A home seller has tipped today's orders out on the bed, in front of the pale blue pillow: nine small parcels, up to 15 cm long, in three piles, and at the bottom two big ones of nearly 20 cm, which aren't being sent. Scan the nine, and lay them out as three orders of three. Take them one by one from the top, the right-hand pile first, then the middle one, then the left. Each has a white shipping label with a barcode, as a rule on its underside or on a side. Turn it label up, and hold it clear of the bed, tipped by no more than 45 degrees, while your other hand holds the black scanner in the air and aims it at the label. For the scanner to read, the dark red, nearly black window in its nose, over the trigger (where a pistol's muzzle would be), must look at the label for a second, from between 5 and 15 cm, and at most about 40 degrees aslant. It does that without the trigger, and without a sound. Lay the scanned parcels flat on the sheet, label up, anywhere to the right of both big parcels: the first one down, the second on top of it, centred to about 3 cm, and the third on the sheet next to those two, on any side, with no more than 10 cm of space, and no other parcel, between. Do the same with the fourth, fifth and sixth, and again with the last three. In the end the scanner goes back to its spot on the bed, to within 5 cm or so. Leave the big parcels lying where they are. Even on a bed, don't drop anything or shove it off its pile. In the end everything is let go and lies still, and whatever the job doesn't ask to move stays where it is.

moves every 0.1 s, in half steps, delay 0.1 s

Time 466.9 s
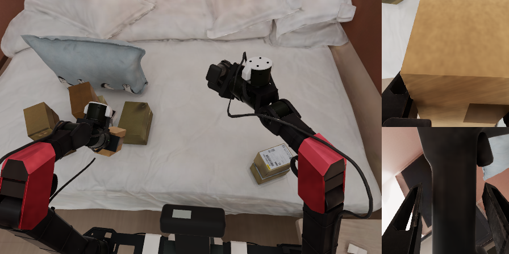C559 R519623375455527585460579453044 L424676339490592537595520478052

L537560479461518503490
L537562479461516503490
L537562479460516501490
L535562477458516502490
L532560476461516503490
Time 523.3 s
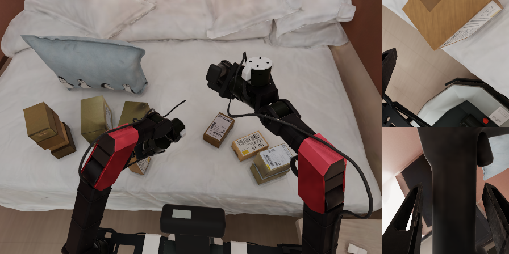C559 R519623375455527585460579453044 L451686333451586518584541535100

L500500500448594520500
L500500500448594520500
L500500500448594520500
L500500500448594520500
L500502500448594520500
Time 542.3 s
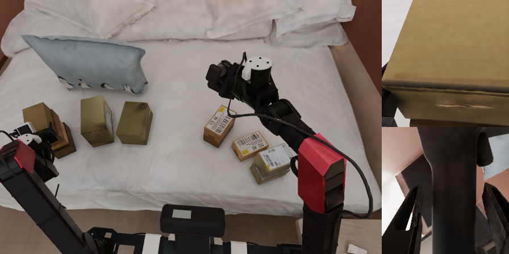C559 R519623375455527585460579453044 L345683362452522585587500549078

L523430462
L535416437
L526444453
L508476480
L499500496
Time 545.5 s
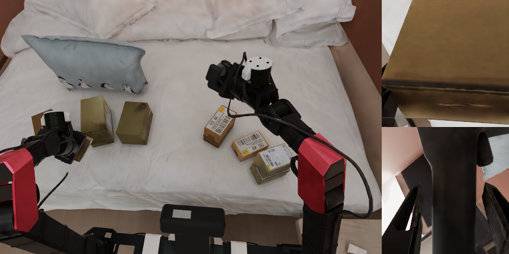C559 R519623375455527585460579453044 L396679336481590538540471587077

L556548504469492473490
L554548504469492473490
L554548503469492473490
L554546503470490474490
L553548501468490475490
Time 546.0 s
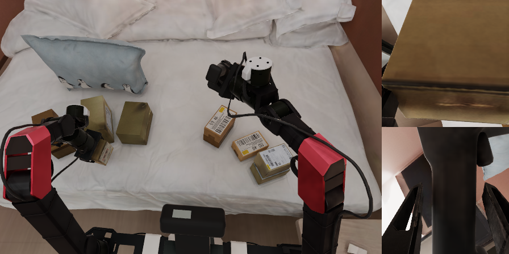C559 R519623375455527585460579453044 L409690337503599515526485595077

L554548503470492474490
L542546500476494479490
L531546498480496486490
L516544497487498494490
L507542495493500498490
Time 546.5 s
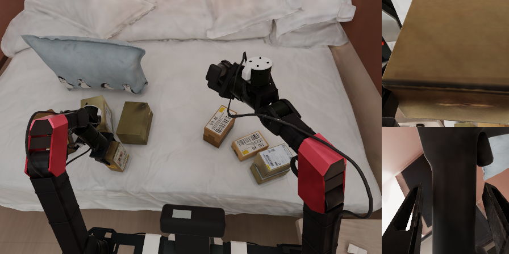C559 R519623375455527585460579453044 L419700338519598498519498598077

L505526496497500499524
L505512490496500499524
L504504492496500499520
L504504492
L504504492
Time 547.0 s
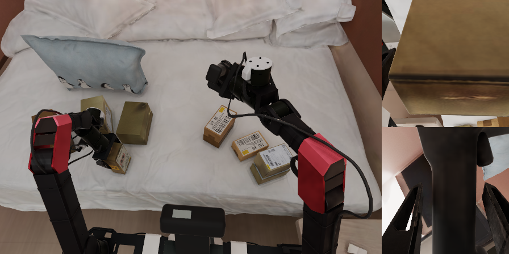C559 R519623375455527585460579453044 L419705339520598497519499598100

L504504492
L502502495
L507484495501500515500
L513468495504500530500
L522454497508504535500
L522452497511504537500
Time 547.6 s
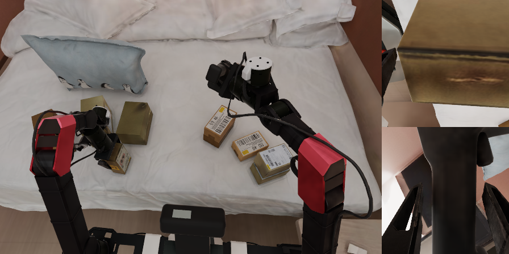C559 R519623375455527585460579453044 L421702337507600497517502598100

L521456499509504537500
L525458498508506535500
L527466499505508534500
L527470497504510535500
L529476498503514533500
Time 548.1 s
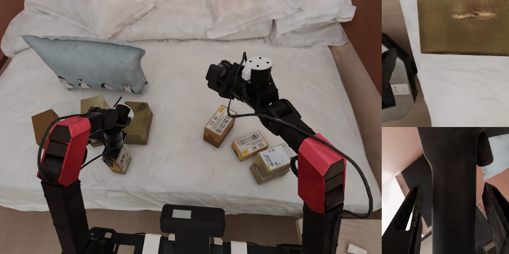C559 R519623375455527585460579453044 L425692336474596503520502598100

L531484498501516534500
L531490498498514532500
L528494497497514527500
L521496499499512522500
L513496500500506513500
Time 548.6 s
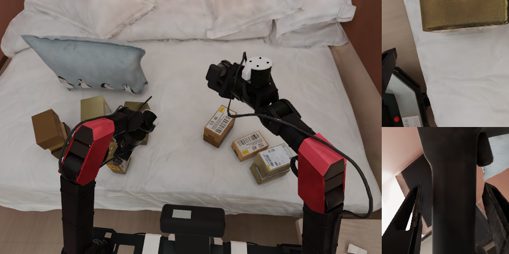C559 R519623375455527585460579453044 L431689335449586508530509595100

L511496501499504511500
L511494501498506513500
L515496499499508515500
L516496499500508517500
L512498498500506513500
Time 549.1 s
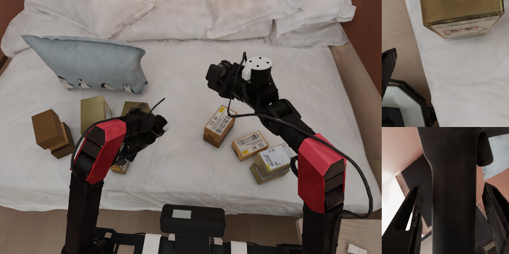C559 R519623375455527585460579453044 L434687335440579510533513594100

L507500502499504504500
hold
hold
hold
L500498500470536506500
L500498500439574513500
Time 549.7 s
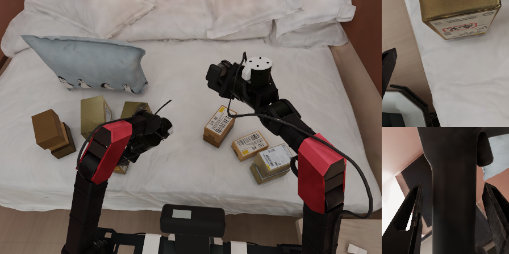C559 R519623375455527585460579453044 L435687335437577512540518590100

L500500500431584515500
L498502501433584515500
L498502501431584513500
L500500500431584513500
L500500500431584513500
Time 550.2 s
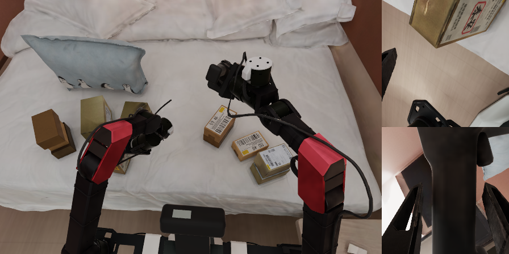C559 R519623375455527585460579453044 L435687335437577512578562512100

L500500500432584513500
L500500500432584513500
L500500500431584513500
L498500501431584513500
L498500501432582513500
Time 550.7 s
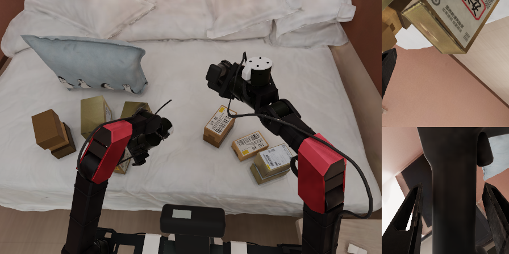C559 R519623375455527585460579453044 L435687335437577512540545420100

L500500500432582513500
L500500500431584513500
L500500500460548507500
L500500500492510501500
hold
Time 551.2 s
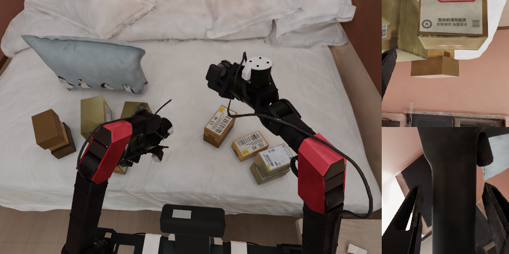C559 R519623375455527585460579453044 L435687335437577512481499402100

hold
L478520510
L457538517
L450538513
L450542509
L452550508
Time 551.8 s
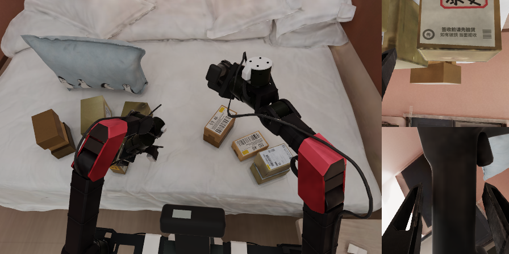C559 R519623375455527585460579453044 L429693338438577512481500402100

L451556506
L449556505
L461544503
L468536498
L483518500498498501460
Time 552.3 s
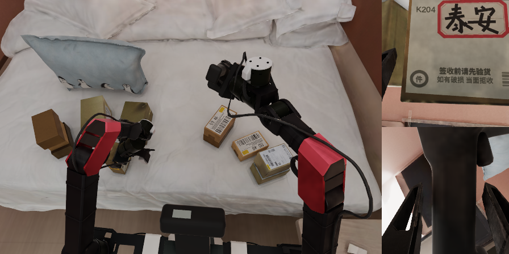C559 R519623375455527585460579453044 L419704340438577512481500402100

L491508499498498501460
L498502501500500500460
L497502499501500502460
L497502499500500500460
L498500501500500500460
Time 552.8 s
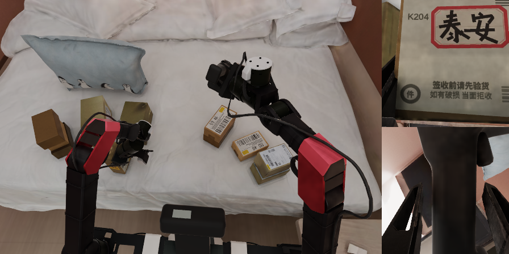C559 R519623375455527585460579453044 L418706340438577511481500402077

L498500501500500500460
L506476500501498497490
L513450502504496492490
L535442505510490480490
L557446512519484470490
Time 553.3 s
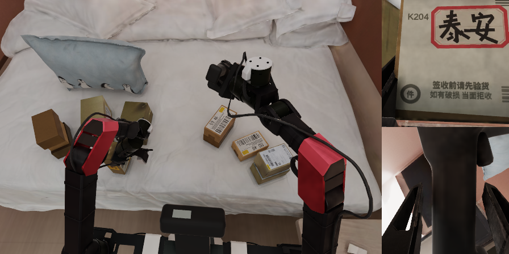C559 R519623375455527585460579453044 L419702339440580509484500401077

L567454511518484466490
L569456510516486467490
L567454509518484466490
L567454509518484466490
L567454509518484466490
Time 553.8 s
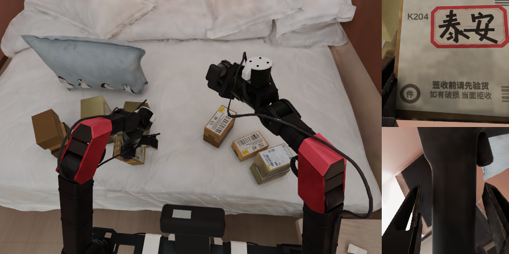C559 R519623375455527585460579453044 L434693341463592513503515401077

L567454509518484466490
L567456509518484466490
L569456510518484466490
L572462518517484464490
L576466523519484464490
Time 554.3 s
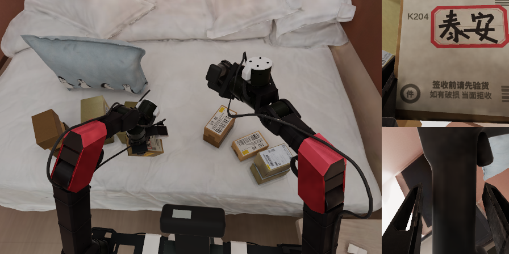C559 R519623375455527585460579453044 L450684343488597522525524406077

L576476529520484466490
L576480531518486466490
L551486520512492479490
L550494523510492480490
L562496532512488475490
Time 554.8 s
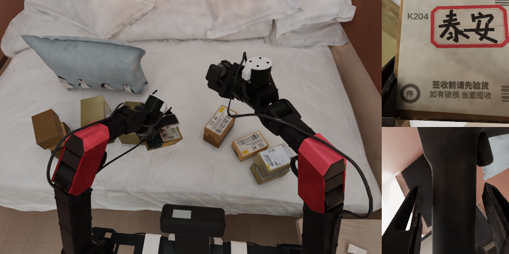C559 R519623375455527585460579453044 L465681349508594533543527414077

L557496529513492476490
L559498528511492477490
L564496533512486473490
L555498525511490477490
L560496526511492477490
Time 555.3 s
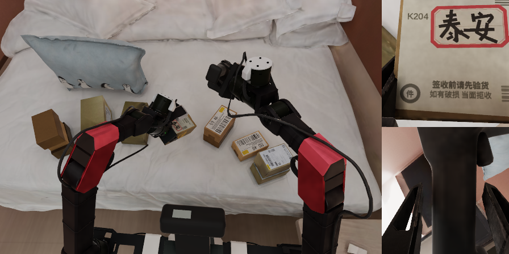C559 R519623375455527585460579453044 L478681357522587544557525422077

L566496532512488473490
L558496527511492477490
L558496527512492479490
L557494529513490476490
L558494527513490476490
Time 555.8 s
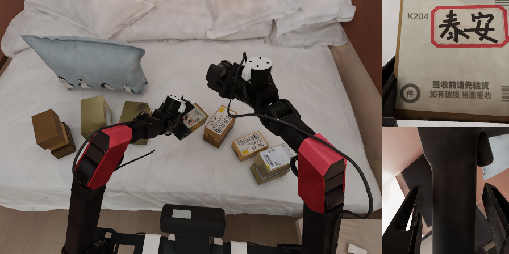C559 R519623375455527585460579453044 L491682363533578553569519430077

L536494513507494485490
L529496511505496490490
L528492514506496487490
L531490515508496487490
L527490512507496489490
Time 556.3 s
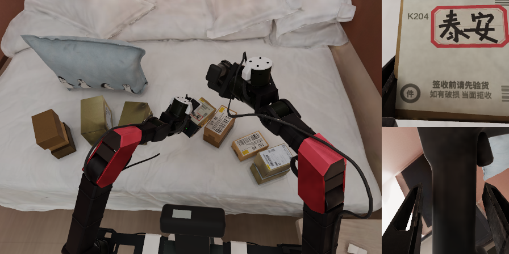C559 R519623375455527585460579453044 L499683368538571559575514435077

L524490509506496492490
L522490509506498492490
L522488509505498490490
L520486510505498490490
L522486507506498492490
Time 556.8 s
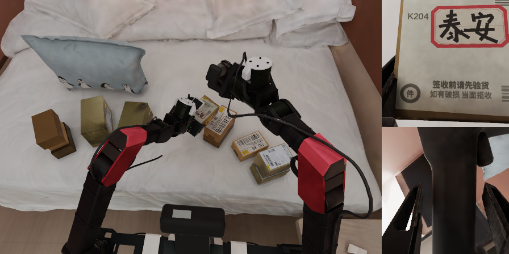C559 R519623375455527585460579453044 L503684370540567562577512438077

L517486505504498494490
L511486502
L507486502
L505488502
L505488502
L504488501
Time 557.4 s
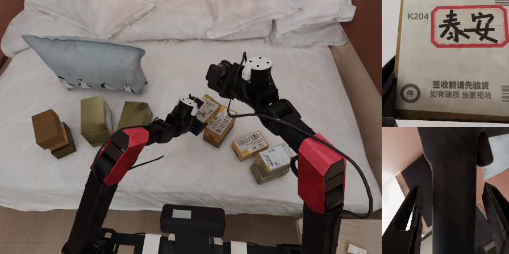C559 R519623375455527585460579453044 L505683370541566563578511438077

L504490501
L502494499
hold
hold
hold
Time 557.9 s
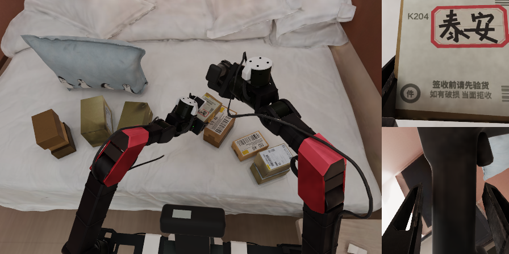C559 R519623375455527585460579453044 L505682371542564564578511439077

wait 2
L490502472497498497490
L480504443492496496490
L474506424490498497490
L485504450495500498490
L484510453493498498490
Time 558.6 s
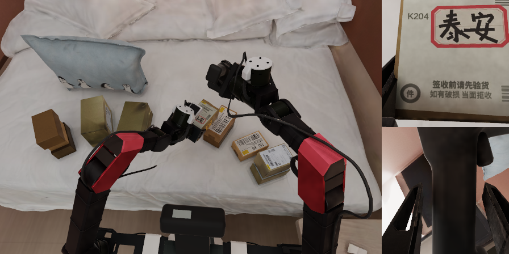C559 R519623375455527585460579453044 L502682361542566563580506440077

L480516441492496496490
L478516429493496498490
L483530434495498498490
L489546438495498498490
L491548448
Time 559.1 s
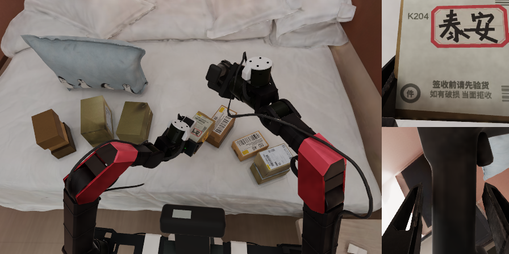C559 R519623375455527585460579453044 L498686348543566562582500443077

L498558458
L503564467502498499490
L505574466
L504586463499500503490
L506584468
